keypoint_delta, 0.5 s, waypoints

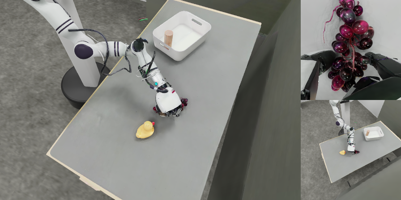R 89 790 420, 15 99 7, 41 0 -91, 48, tips 15 34 153, 16 108 157, -2 74 90, -21 74 81, -41 76 77. Camera 816, 0 86 50, 100 0 0

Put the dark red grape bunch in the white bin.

R504461514511501468486501537t500499500i500500500
